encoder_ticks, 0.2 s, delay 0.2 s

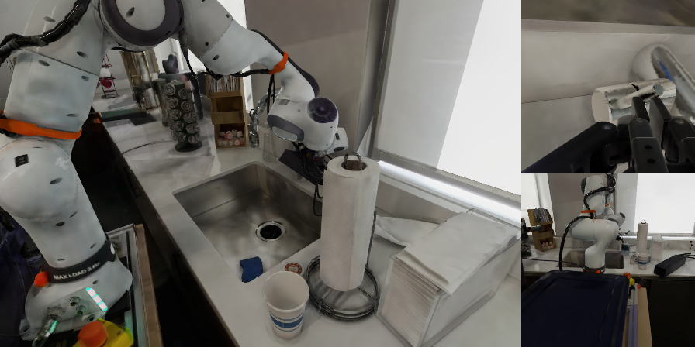R joints 14 32 -13 -109 73 141 -76, 682 115 107, 31 54 -78, -42 81 40, 10. Camera 195 -562 550, 35 80 -48, 90 -43 -8
2211,2411,1905,812,2882,3650,1186,10

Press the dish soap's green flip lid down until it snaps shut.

2217,2304,1883,757,2861,3646,1413,0
